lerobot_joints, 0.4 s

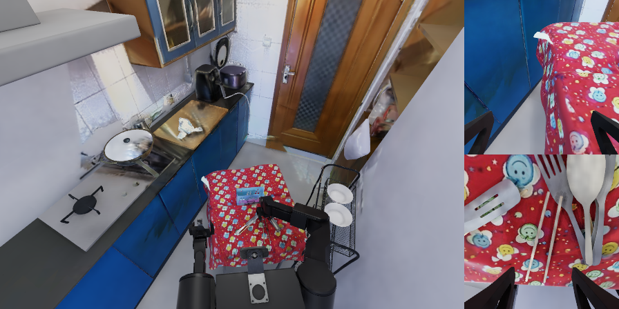R joints -61 28 86 -81 -80 -48 83, 444 -157 70, -21 -3 -98, 10 -99 0, 58. L joints -5 -6 1 104 6 1 -33, 438 240 97, 92 2 -39, 2 -100 0, 99. Camera -116 79 1253, 70 -4 -71, -7 -100 -1
{"right_j1.pos": -61.0, "right_j2.pos": 27.9, "right_j3.pos": 85.7, "right_j4.pos": -81.3, "right_j5.pos": -80.4, "right_j6.pos": -48.0, "right_j7.pos": 82.8, "right_grip.pos": 58, "left_j1.pos": -4.7, "left_j2.pos": -5.9, "left_j3.pos": 0.9, "left_j4.pos": 104.3, "left_j5.pos": 5.9, "left_j6.pos": 1.1, "left_j7.pos": -32.7, "left_grip.pos": 99}

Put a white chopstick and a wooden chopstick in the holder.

{"right_j1.pos": -61.7, "right_j2.pos": 25.7, "right_j3.pos": 88.2, "right_j4.pos": -74.5, "right_j5.pos": -85.8, "right_j6.pos": -45.7, "right_j7.pos": 79.0, "right_grip.pos": 59, "left_j1.pos": -4.5, "left_j2.pos": -6.0, "left_j3.pos": 1.0, "left_j4.pos": 104.6, "left_j5.pos": 5.9, "left_j6.pos": 1.1, "left_j7.pos": -33.2, "left_grip.pos": 99}
